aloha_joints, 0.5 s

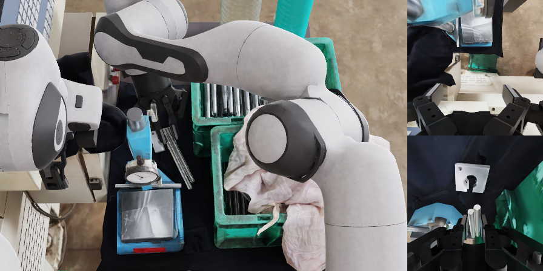R joints 4 62 43 -67 -27 79 -24, 500 77 78, -56 -25 -79, 41 -91 0, 18. L joints 1 -40 0 -154 0 114 46, 331 236 298, -1 0 -100, -100 0 1, 85. Camera -117 4 1222, 47 0 -88, -1 -100 0
[0.015, -0.697, 0.002, -2.685, 0.004, 1.982, 0.796, 1.00, 0.065, 1.086, 0.758, -1.172, -0.476, 1.382, -0.410, 0.22]

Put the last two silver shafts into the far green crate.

[0.015, -0.697, 0.002, -2.685, 0.004, 1.982, 0.796, 1.00, -0.026, 0.849, 0.851, -1.307, -0.472, 1.434, -0.491, 0.00]
